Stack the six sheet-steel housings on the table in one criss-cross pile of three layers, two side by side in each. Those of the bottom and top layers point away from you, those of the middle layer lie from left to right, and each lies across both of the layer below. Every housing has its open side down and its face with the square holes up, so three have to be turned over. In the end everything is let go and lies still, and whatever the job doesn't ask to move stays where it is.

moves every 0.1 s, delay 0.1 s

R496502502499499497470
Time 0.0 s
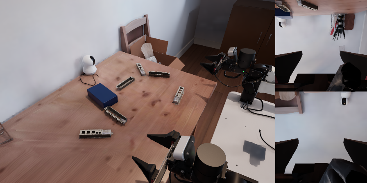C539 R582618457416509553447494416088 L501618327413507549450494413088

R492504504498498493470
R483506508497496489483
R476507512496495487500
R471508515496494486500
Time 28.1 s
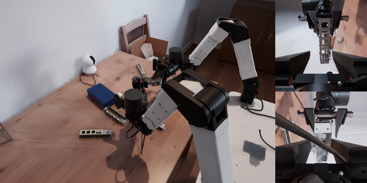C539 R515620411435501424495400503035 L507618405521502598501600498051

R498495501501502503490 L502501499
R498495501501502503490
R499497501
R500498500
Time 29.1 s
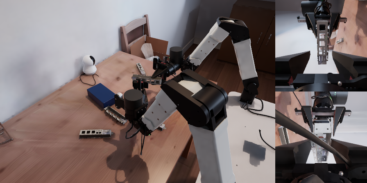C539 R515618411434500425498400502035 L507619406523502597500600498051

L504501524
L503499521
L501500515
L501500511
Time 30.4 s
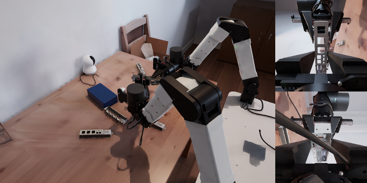C539 R515618411434500425498400502043 L510619415523502597502600498028

hold
hold
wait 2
R500501503 L499500497
R501501507 L498500494
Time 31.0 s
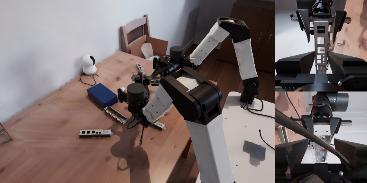C539 R515618411433500425499400502050 L509619415523502597502600498028

R502502514501500498500 L498501490499501501490
R503503518502501498500 L500500488498502501490
R501506523507505494500 L502503488493502504490
R499508527511508492500 L504507489488503506490
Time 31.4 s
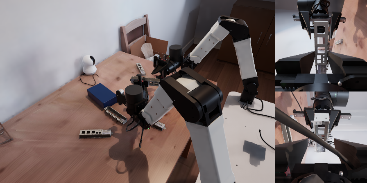C539 R515619417432503427496400500050 L508620412523505597502600495028

R497512531514510489500 L506512491485504507490
R495517534514511487500 L506514493484504508490
R496519534515511487500 L507515494484504508490
R496518534515511487500 L507515494484504508490
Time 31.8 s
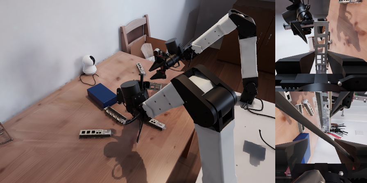C539 R514622429425524438482403485050 L510624409526525593494597476028

R496517534515511487500 L507515493483504508490
R496516535515511487500 L507514493483504508490
R497517535515511487500 L507513493484504508490
R497518535515511487500 L507514493484504508490
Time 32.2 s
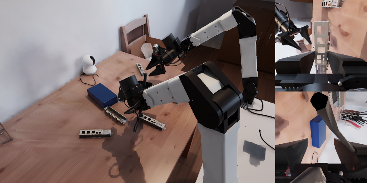C539 R511627441423546455465411470050 L512630407527547584484588456028

R498518535515512487500 L506513493484504508490
R498517536515512487500 L506514492483504508490
R497517536515512487500 L506517492482504507490
R497517536515512487500 L507518491482504507490
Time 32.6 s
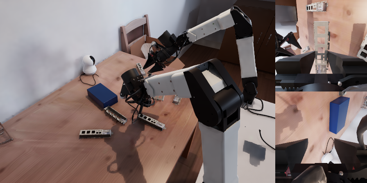C539 R509633454427564476447425460050 L513634405525565572473576441028

R498517536515512487500 L506517491483504507490
R498516536515512487500 L506516492483504507490
R498515535515511487500 L506516492483503507490
R499515535514511486500 L506515491482503507490
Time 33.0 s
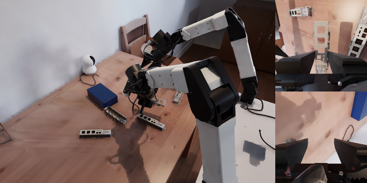C539 R507638468436577500431442456050 L515639403521581555463559428028

R500516535514512486500 L505515491482503507490
R500516535515512486500 L505515490482503507490
R500516535515512487500 L506516490482503507490
R501514534515512487500 L505514490483503506490
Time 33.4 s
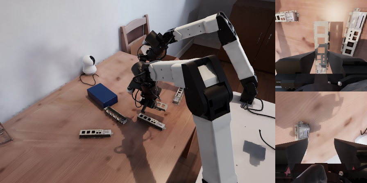C539 R505644481450583523418462457050 L517644401515592536456538419028

R503510523510509491500 L503510492488502504490
R503509519508507492500 L502508492489502504490
R501508519508507492500 L502507493489502504490
R502509519509508492500 L504508493489502504490
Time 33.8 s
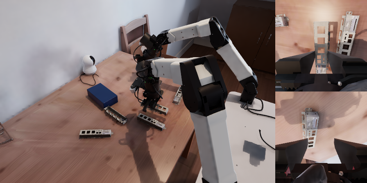C539 R504647490461584538411477461050 L518647400510597521451524416028

R504508513507506493500 L503506493492501503490
R503506511506506494500 L502505493492501503490
R502505511507506494500 L501504494491501503490
R504506510507506493500 L501505494491501503490
